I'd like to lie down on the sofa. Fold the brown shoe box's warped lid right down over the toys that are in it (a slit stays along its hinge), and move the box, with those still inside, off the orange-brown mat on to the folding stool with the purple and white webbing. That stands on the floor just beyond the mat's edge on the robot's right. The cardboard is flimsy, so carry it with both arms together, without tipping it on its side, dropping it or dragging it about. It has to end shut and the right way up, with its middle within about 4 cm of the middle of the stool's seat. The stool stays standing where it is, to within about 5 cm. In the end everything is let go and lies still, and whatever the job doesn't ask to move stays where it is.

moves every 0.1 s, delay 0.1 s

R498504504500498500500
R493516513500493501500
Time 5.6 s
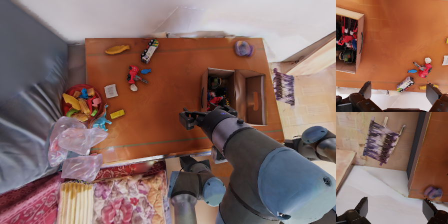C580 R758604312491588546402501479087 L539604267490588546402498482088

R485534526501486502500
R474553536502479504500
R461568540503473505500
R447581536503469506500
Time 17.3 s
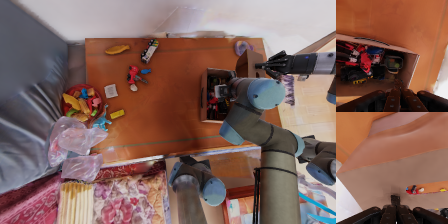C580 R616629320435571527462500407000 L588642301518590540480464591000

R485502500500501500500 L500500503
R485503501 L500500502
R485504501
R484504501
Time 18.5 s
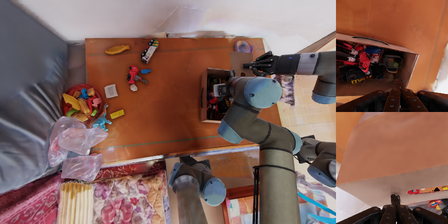C580 R606631320435571528460500408000 L586644302521589540479464591000

R512496496 L489513500500501497500
R512496496 L488513500500502496500
R512496496 L489513501500502497500
R512496496 L488513500500501497500
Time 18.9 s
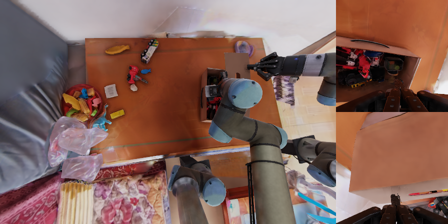C580 R610630319435571528460500408000 L583648303525588540480464591000

R510497496 L491511500
R511500496 L491512500500501497500
R512504495 L492513500501502497500
R514506495 L491515500501502496500
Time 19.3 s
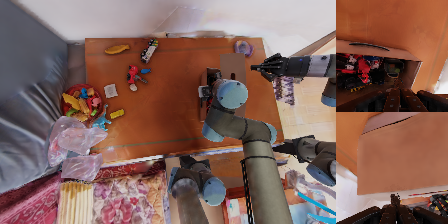C580 R614630317435571528460500408000 L579652303529587540480465591000

R513506495 L492515500501501496500
R511505496 L493512500500501497500
R510507496 L494512500500501498500
R509509495 L494512500500501498500
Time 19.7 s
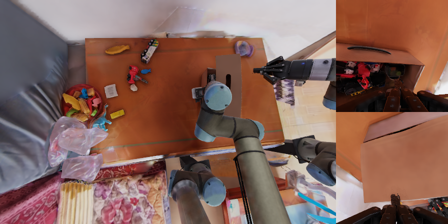C580 R618633316435571528460500408000 L577656303533585540480465591000

R510511495 L494514500500501497500
R510511495 L494514500500501497500
R510511495 L495514500500501497500
R510511495 L495514500501501497500
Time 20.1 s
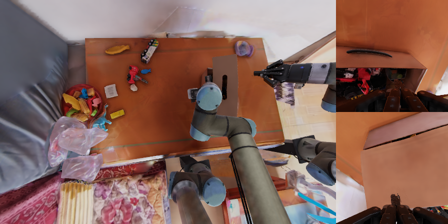C580 R621636314435571528460500408000 L575660304536584540480465591000

R510511495 L495514499501501497500
R507508497 L496510499
R505509496 L496511499500501497500
R503510496 L497513500500501497500
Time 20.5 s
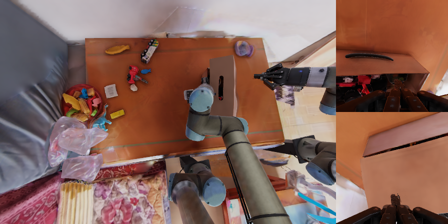C580 R624640313435571528460500408000 L573665304540582541479464591000

R504513495 L496517500500502496500
R504513496 L497517500500501497500
R504514496 L496517500501501496500
R504514496 L496517499501501497500
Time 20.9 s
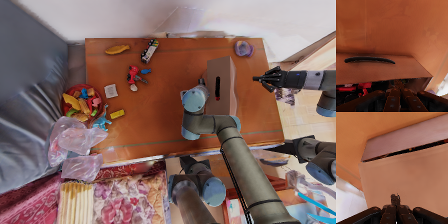C580 R626645311435571528460500408000 L572671304544580541479465591000

R504514496 L496517499501502496500
R504512496 L497515499500502497500
R503513496 L498515500500501497500
R503514496 L500515500501501497500
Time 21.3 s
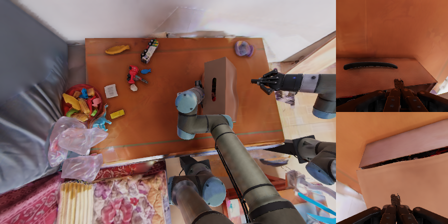C580 R627650309435571528460500408000 L571676304548577541480465591000

R503516496 L500517499501501497500
R503515496 L500517499501501497500
R503515496 L500517499501501497500
R503515496 L500518500501501496500
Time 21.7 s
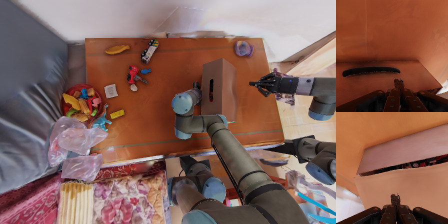C580 R628654308435571528460500408000 L571681304551575541479464591000

R503515496 L500518499501502496500
R502513496 L500515499500502497500
R502513496 L501514499501501497500
R502513496 L502515500501501497500
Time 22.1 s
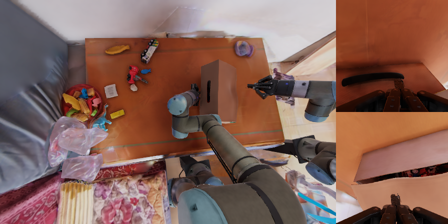C580 R629660307435571528460500408000 L571687304556572541480464591000

R502515496 L503517500501501497500
R502515496 L504517499500501497500
R501515496 L504516499501501497500
R501515496 L503517499501501497500
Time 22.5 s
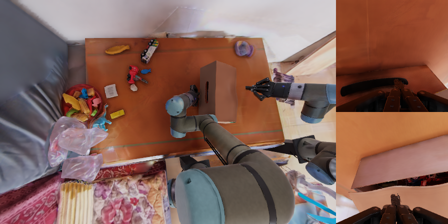C580 R630665306435571528460500408000 L572693304559569542479463591000

R501515496 L503517499501501497500
R502512497 L502513499
R501512497 L500507500500501498500
R501513497 L497502500
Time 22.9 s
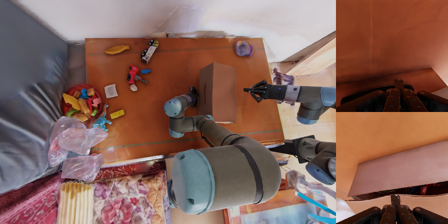C580 R630669305435571528460500408000 L573698304561567542479463590000

R501514497 L497501500
R501514496 L493500500
R501515496 L490498500
R501517496 L486497501
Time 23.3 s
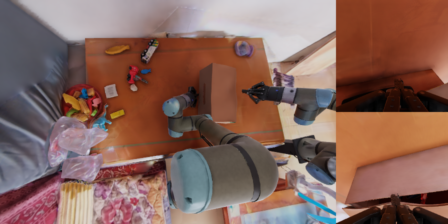C580 R631675304435571528460500408000 L570698304562567541479463591000

R501515497 L488496501
R501514497 L492496501498497502500
R501514497 L497495500496495504500
R500514497 L499495499494493506500
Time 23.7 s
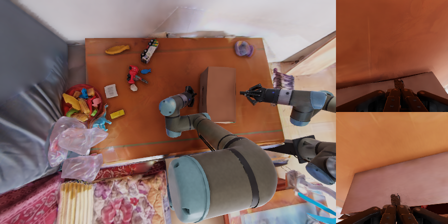C580 R631680303435571528460500408000 L567696305559569542477465591000

R500510497 L500496499495495504500
R500509497 L500495499495495504500
R501508498 L501494499495495504500
R500510498 L501493499495495505500
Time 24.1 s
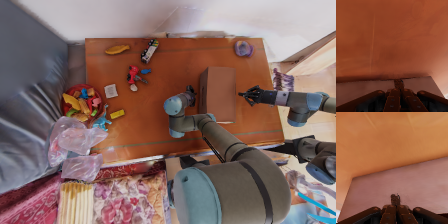C580 R631683302435571528460500408000 L567695305554574541474469591000

R500508498 L501494499495495504500
R500508498 L501495499496496504500
R500506498 L501495499496496503500
R500506498 L502495499497497503500
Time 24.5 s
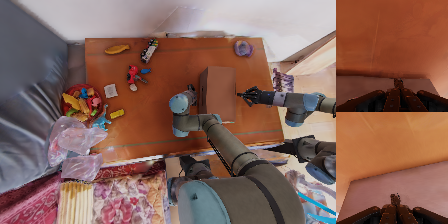C580 R631686302435571528460500408000 L567693305547579539470473591000

R500505498 L502495499497497502500
R500505499 L502495500498498502500
R500504499 L501496500498498502500
R500504499 L502496500498498502500
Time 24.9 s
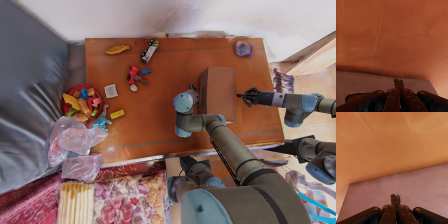C580 R631688301435571528460500408000 L568691304543582538468475591000

R500503499 L502496500
R500503499 L501497500498499501500
R500503499 L501497500499499501500
R500503498 L501497500499498501500
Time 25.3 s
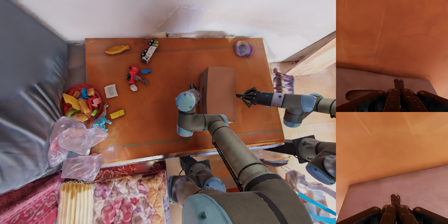C580 R631689301435571528460500408000 L568690304541583537467476591000

R500503498 L501497499499498501500
R500503499 L501498499498498502500
R500503499 L501498499
R500503499 L502497500
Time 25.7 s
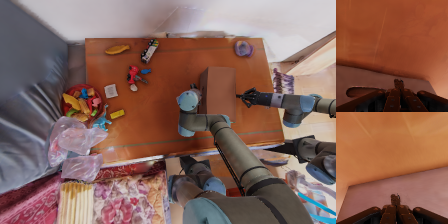C580 R631689301435571528460500408000 L569689304539584536465477591000

R500502499 L501497500499499501500
R500503499 L501497500
R500503499 L501497500498498502500
R500503499 L501497500
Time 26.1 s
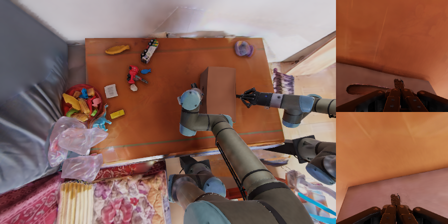C580 R631690301435571528460500408000 L569689304538585536464478591000

L501498500
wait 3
R498500500 L502499500
R496499500 L505499500
R494499501 L507499499
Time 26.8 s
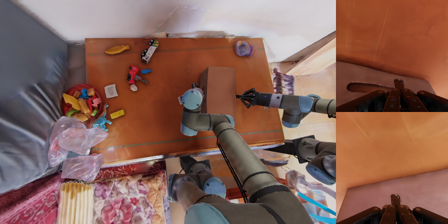C580 R630691301435571528460500408000 L570688304537586535464478591000

R494499501 L506500499
R494499501 L505500499
R495499501 L504500499
R496500501 L504500499
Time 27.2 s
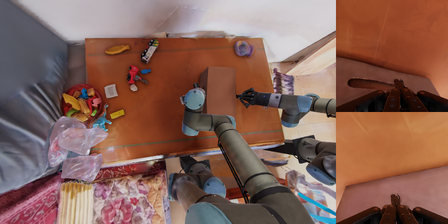C580 R628690301435571528461500408000 L572688304537586535464478591000

R497500501 L504500499
R497500500 L504500499
R497499501 L503500499500499500500
R497499501 L503500499
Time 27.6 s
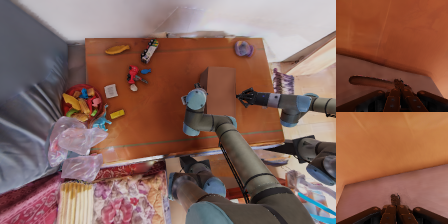C580 R627690301435571528461500408000 L574687304537586535463478590000

R497499501 L503501499
R497500500 L503500499
R497500500 L502500500
R497500501 L502500499
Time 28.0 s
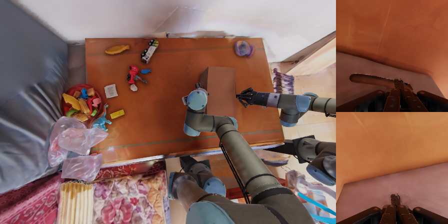C580 R626690301435571528460500408000 L575687304537586536463478590000

R497499501 L503501499
R497500501 L503501499
R497500500 L503500500
R496499500 L503500499
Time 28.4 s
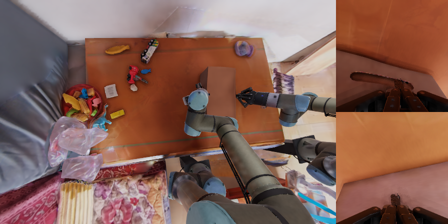C580 R626690302435571528460500408000 L575687304536586536463478590000

R497499500 L504500499
R497499500 L504500499
R498499499 L504500499
R498498499 L503500499
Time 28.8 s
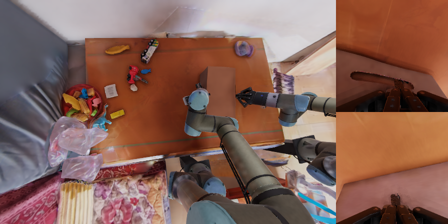C580 R625690302436571528460500408000 L575687304536586536462478590000

R498498499 L504500499
R498499499 L504500499
R498499499 L504500499
R498498499 L503500499
R498498499 L503500499
R498499499 L504500499
R498499499 L504500499
R498498499 L504500499
R498498499 L503500499
R498499499 L503500499
R498498499 L504500499
R497498499 L504500499
R497496499 L504498499
R497494499 L504496499
R498488499 L504490499
R497482500 L504485500
R497479500 L504482500
R497479500 L504482500
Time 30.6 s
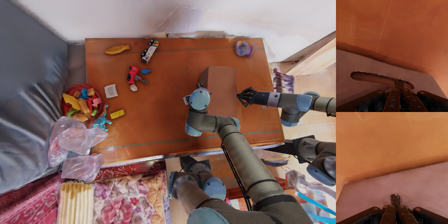C580 R626687302436572528460500408000 L575684304536586536462478590000

R497479500 L504482499
R497483500 L504487500
R497490500 L504493500
R497494500 L504498500
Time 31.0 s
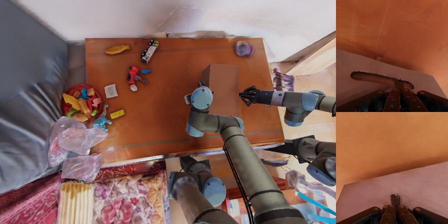C580 R626682302436572528460500408000 L575679304536586536462478590000

R497495500 L504499499
R497495500 L504499499
R497495500 L504499499
R497495500 L504499500
R497495500 L504499499
R497495500 L504499499
R497495500 L504499499
R497495500 L504500499
R497495500 L504500499
R497495500 L504500499
R497495500 L504500499
R502492501 L508496501
R506488502 L513492502
R510485503 L516489503
R509485502 L516488503
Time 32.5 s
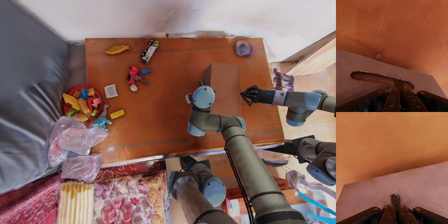C580 R628680303436572528460500408000 L578677305536586536462478590000

R509485502 L516488503
R507487501 L514491503
R508489501 L515492503
R510491501 L517494503
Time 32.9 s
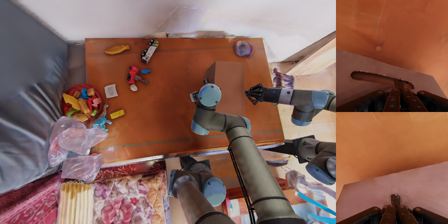C580 R632677303436572528460500408000 L582674306536586536462478590000

R512490502 L519493503500502499500
R512490502500500501500 L520493503
R512490502 L519493504
R513491502 L520493503
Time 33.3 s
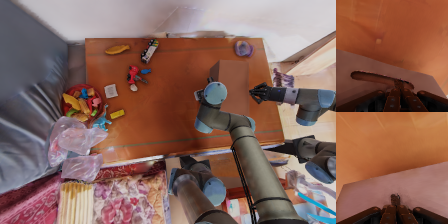C580 R637675304436572528459500409000 L587672307536586535463478590000

R511491501 L518493503
R511492501501500501500 L518494503500502499500
R511492501 L518495503
R513493502 L520495503
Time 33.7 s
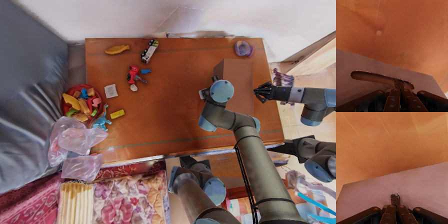C580 R642673305436572529459500409000 L591670308537586535464478591000

R513492503500500501500 L520496503
R513492502 L520496504
R513492502 L520496504500502500500
R511493501501500501500 L518496503
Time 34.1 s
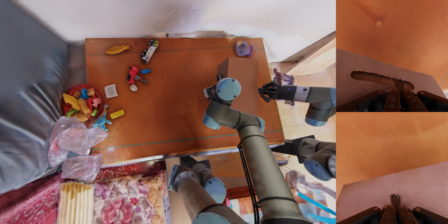C580 R647672306437572529458500409000 L597669310537586535464478591000

R511494502 L518497503
R512495501 L519499502
R513495502500500502500 L521499503
R513496502 L520498503500502499500
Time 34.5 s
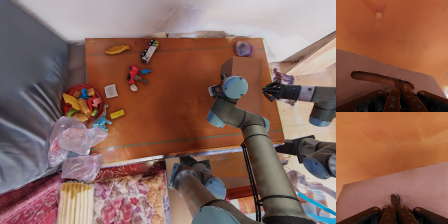C580 R653671307437572530457500410000 L602668311537586535465478591000

R513496502 L521498504
R514495502501500501500 L521498503
R512495502 L520498503
R512496502 L519498503
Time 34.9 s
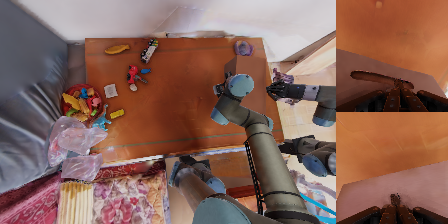C580 R659671308437571531456500410000 L609668312537586534466478591000

R512497502500500501500 L520499503500502499500
R513497501 L521499503
R513496502 L521499503
R513496502501500501500 L521499503
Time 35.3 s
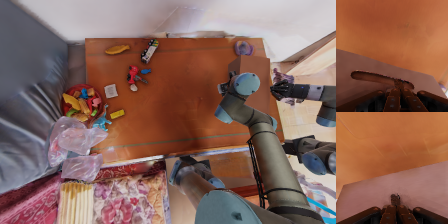C580 R664671309437571531456500410000 L613668314538586534467478592000

R513496502 L521499504
R512497501 L519499503500502499500
R512497502 L520499503
R512497502500500501500 L520499503
